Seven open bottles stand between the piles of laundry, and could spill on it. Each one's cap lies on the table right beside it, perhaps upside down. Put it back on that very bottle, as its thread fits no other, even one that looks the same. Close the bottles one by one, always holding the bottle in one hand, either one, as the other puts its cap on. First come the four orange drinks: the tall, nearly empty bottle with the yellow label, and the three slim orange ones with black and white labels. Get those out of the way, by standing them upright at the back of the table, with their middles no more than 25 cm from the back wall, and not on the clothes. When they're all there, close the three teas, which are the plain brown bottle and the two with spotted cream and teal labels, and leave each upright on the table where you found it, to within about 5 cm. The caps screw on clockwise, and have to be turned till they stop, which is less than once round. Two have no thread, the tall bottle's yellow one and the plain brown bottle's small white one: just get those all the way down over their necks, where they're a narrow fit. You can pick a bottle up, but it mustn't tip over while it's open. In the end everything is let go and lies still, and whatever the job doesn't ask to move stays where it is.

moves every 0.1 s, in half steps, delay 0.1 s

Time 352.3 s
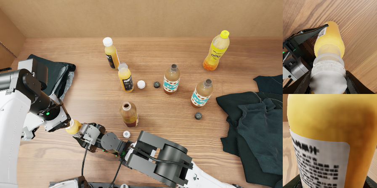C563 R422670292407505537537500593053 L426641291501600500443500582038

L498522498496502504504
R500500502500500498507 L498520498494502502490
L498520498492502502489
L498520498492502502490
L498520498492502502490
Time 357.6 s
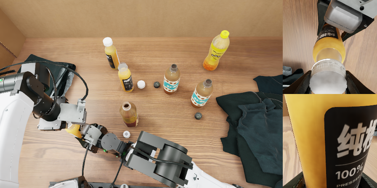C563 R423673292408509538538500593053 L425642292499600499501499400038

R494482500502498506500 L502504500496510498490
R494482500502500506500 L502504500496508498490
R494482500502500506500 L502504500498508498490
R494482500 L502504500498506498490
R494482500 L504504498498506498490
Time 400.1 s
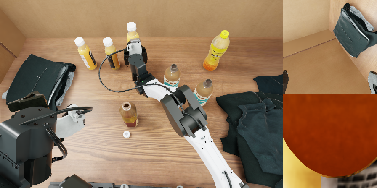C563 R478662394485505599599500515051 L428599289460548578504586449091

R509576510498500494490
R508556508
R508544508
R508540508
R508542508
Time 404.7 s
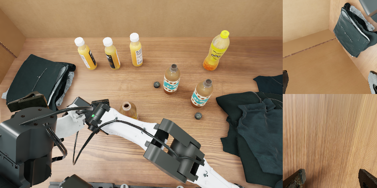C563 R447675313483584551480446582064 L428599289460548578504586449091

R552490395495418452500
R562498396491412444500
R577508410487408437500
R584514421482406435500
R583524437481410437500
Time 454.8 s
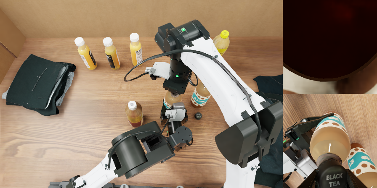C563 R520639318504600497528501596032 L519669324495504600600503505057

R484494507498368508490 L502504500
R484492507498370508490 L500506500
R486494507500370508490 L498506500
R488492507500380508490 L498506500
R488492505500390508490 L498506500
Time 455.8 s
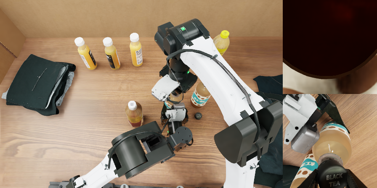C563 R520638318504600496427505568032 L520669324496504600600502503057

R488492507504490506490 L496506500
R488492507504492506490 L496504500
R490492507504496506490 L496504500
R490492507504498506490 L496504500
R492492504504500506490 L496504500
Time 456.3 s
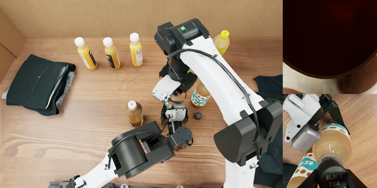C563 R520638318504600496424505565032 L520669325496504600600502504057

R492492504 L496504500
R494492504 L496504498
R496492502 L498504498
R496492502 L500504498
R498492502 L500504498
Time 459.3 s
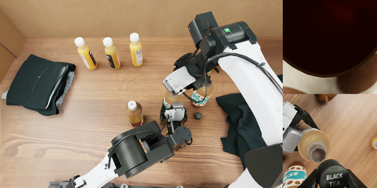C563 R520630321463592510442468575032 L519669325495504600600502505056

R497528480484500503490
R497528482484500503490
R497522486488500503490
R499518490490500501490
R502514494492500500490
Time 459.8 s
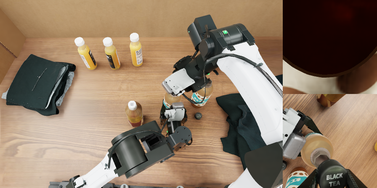C563 R519632319461592506443471576032 L519669325495504600600502505056

R502510498
R500510500
R500510500
R500510500
R500508500
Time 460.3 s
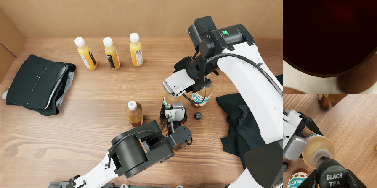C563 R519633319461592505443471577032 L519669325495504600600502505056

hold
hold
hold
R500506498
R500510496
R500512496
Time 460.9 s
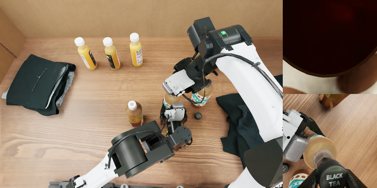C563 R519634318461592503443474578032 L519669325495504600600502505056

R498508500
R496504504506500500490
R496500504508500500490
R496498504508500500490
R498496500506500500490
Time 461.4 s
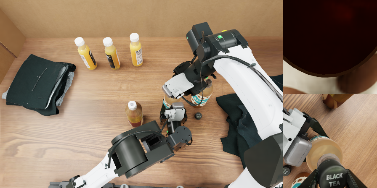C563 R519638318461592502443474578032 L519669325495504600600502505056

R500496498
R500498496
R500498496
R500496496
R498494498
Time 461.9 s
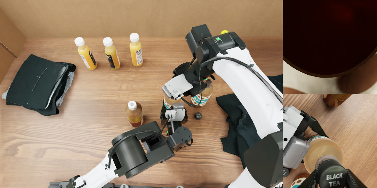C563 R519640318462592502443475578032 L519669324495504600600502504056

R498494498
R498494496
R498496496
R498496496
R498494496
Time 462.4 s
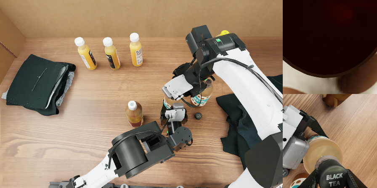C563 R519640318462592503443474578032 L519669324495504600600502504056

R498496496
R498496496
R498496498
R500494498
R500496498
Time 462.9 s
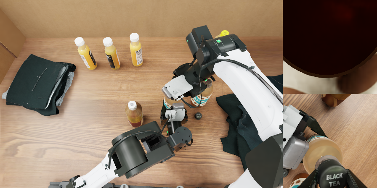C563 R519640318461592504443473578032 L519669324495504600600502504056

R500496500
R500496500
R502496500
R500496500
R500496500
R500496500
R500496500502500500504
R500496500
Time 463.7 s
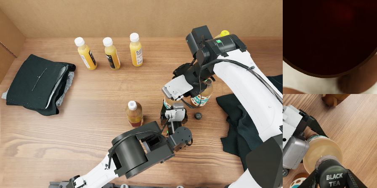C563 R520640318462592504443473578032 L519669324496504600600502504056

R500496500500500500509
hold
R500498502500500500514
hold
hold
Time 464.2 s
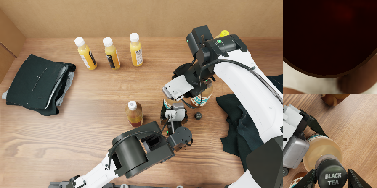C563 R520639318462592505443473578045 L519669324496504600600502504056

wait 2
R498498504
R498498502501494490500
R498498502501490478500
R498500508500484466500
R501510514500482458500
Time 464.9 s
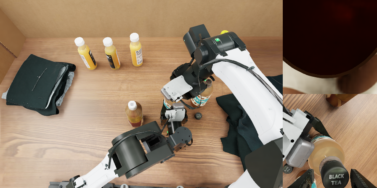C563 R519637316467595502440477576045 L519669324496504600600502504056

R505518518500480454500
R509518518501480452500
R509514520504482460500
R511514519504484466500
R511512517503490476500
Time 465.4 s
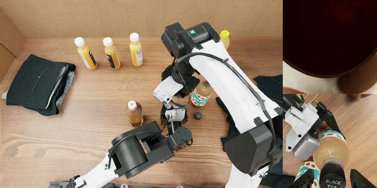C563 R518638316493600497427497569045 L519669324496504600600502504056

R509512516501494486500
R505512514502496492500
R503512512500496494500
R503512510
R501512510
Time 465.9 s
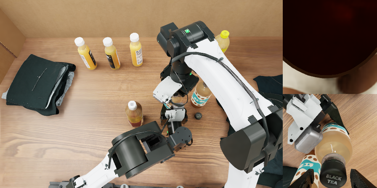C563 R519638317500600499426501567045 L519669324496504600600502504056

R500512506
R500508504
hold
hold
hold
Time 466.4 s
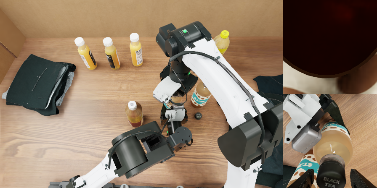C563 R520639318501600498425503566045 L519669324496504600600502504056

R500500500500500502494
R502500500500500502494
R502500498500500500492
R504500498500502500495
R504500498500502500493
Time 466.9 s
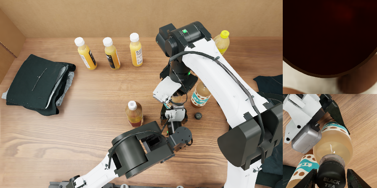C563 R520639318502600498424503566035 L519669324496504600600502504056

R502500498500502500495
R504500498500502500493
R504500498500502500495
R502500498500502500491
R502500498500500500492
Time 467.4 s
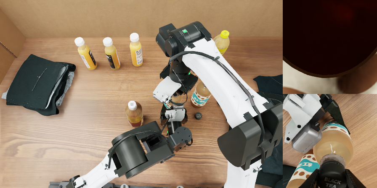C563 R520639318502600498424503565030 L519669324496504600600502504056

R502508498500500500492
R502514498
R502518496
R502524496
R502522496496500498488 L500500500500500502514
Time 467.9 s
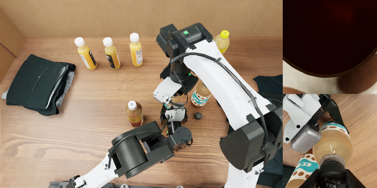C563 R520639318501600500424500566030 L519669324496504600600502504056

R502522496494500496490
R502522496494500496490 L502500500500500500496
R504522496492500496490 L502500500500500500488
R504522496492500496490 L500500500500500500494
R502522494492500496490
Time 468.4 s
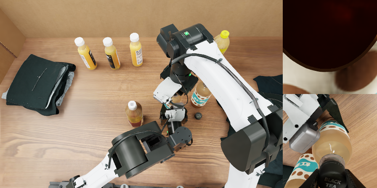C563 R520639318500600501424499566030 L519669324496504600600502504060

R502522494492500496490
R502522494492500496490
R502522496492516496490
R504520496492532496490
R504520496492562498490
R502520496494586498490
R500520494492606498490
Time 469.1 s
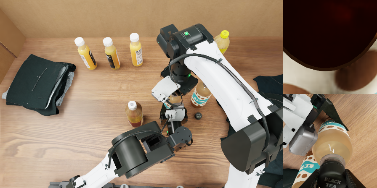C563 R520639318500600501440499580030 L519669325496504600600502504060

R502520494492618498490
R502520496492626498490
R502520496492630498490
R502520496492630498490
R502520496492632498490
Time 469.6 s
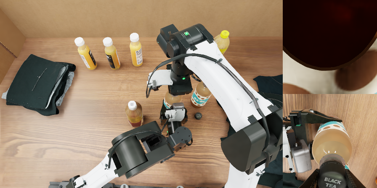C563 R520640318500600501509499600030 L519669325496504600600502504060

R502520496492626498490
R502516496494622498490
R502514496494612498490
R502510496496602498490
R502508496496570498490
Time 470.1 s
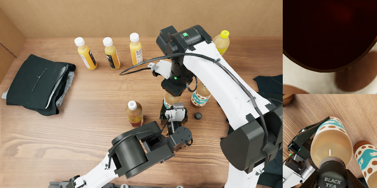C563 R520641318500600500568500573030 L519669324496504600600502504060

R502508496496544498490
R502508498496524498490
R502508498496514498490
R502508498496508498490
R500508498496506498490
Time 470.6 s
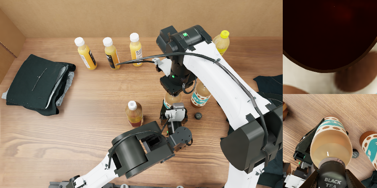C563 R520641318500600500583500556030 L519669324496504600600502504060

R500508498
R500508500
R500508500
R500508500
R500508500
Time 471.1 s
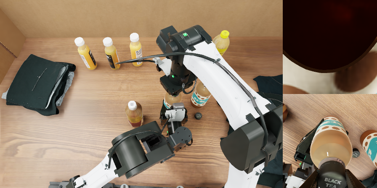C563 R520641318500600500584500554030 L519669324496504600600502504060

R500508500
R500508500
R498508500498526500490
R498508502498554500490
R496506502496596500490
R494506502496626500490
R492504504498648498490
